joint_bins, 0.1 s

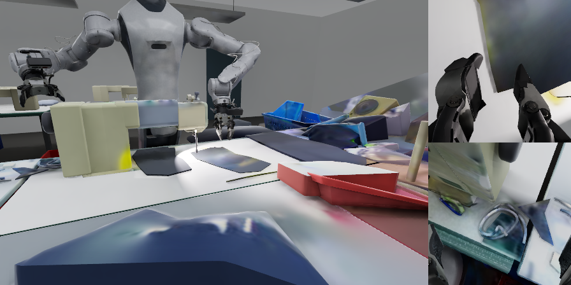R joints -147 -60 147 -122 -33 -42 30, 250 -442 231, 75 32 -59, 38 -93 -2, 121. L joints 41 -31 -3 -112 4 46 -19, 357 233 56, 44 -7 -89, -7 -100 4, 29. Camera 1241 -180 308, -89 36 -27, 38 93 0

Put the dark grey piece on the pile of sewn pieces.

128 128 128 128 128 128 128 255 129 125 123 131 118 135 125 64
